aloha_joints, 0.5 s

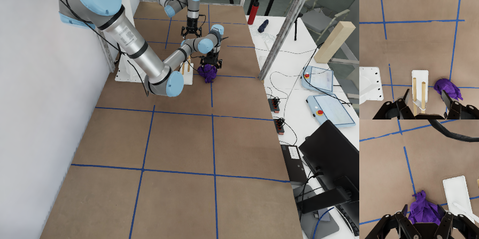R joints 41 -37 74 -91 117 161, 571 -75 106, 0 0 -100, -97 23 0, 87. L joints -38 -124 -110 -87 -121 204, 423 134 193, 0 -17 -98, 100 -1 0, 87. Camera 415 -1135 1004, -3 57 -82, 100 7 1
[-0.666, -2.161, -1.912, -1.512, -2.110, 3.558, 0.99, 0.716, -0.648, 1.297, -1.588, 2.042, 2.817, 0.99]

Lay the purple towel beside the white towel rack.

[-0.666, -2.161, -1.912, -1.512, -2.110, 3.558, 1.00, 0.723, -0.649, 1.310, -1.602, 2.045, 2.814, 1.00]
